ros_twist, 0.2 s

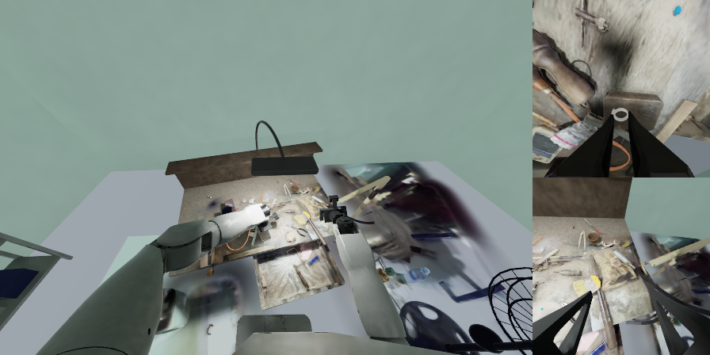R 603 -301 222, 79 -10 -61, 0 -99 16, 89. L 577 69 35, 0 0 -100, -87 -50 0, 21. Base. Camera 158 58 947, 69 -1 -72, -1 -100 0

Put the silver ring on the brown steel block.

right_twist: {linear: {x: 0.000, y: 0.000, z: 0.000}, angular: {x: 0.00, y: 0.00, z: 0.00}}
right_gripper: {position: 0.089}
left_twist: {linear: {x: 0.001, y: 0.014, z: -0.001}, angular: {x: 0.01, y: 0.01, z: 0.01}}
left_gripper: {position: 0.016}
cmd_vel: {linear: {x: 0.000, y: 0.000}, angular: {z: 0.00}}
